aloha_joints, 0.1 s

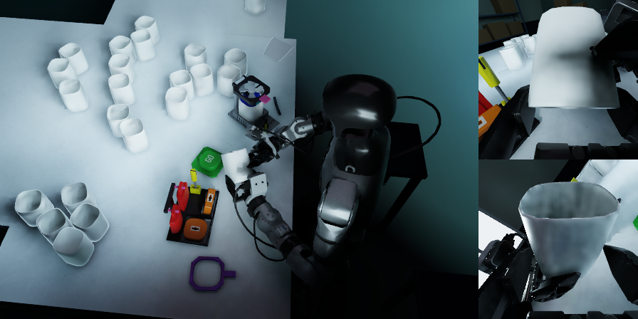R joints -18 -33 31 5 78 16 35, 273 -14 91, 47 88 0, 53 -28 -80, 79. L joints -6 33 -33 -9 -10 -9 -1, 279 13 81, 75 -66 -6, -66 -73 -18, 73. Camera 58 608 1090, 20 -53 -83, -94 -35 0
[-0.097, 0.576, -0.572, -0.153, -0.182, -0.161, -0.023, 0.91, -0.308, -0.580, 0.534, 0.084, 1.355, 0.275, 0.604, 0.99]

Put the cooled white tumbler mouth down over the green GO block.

[-0.097, 0.576, -0.572, -0.153, -0.182, -0.161, -0.023, 0.74, -0.221, -0.674, 0.491, 0.037, 1.377, 0.263, 0.681, 1.00]
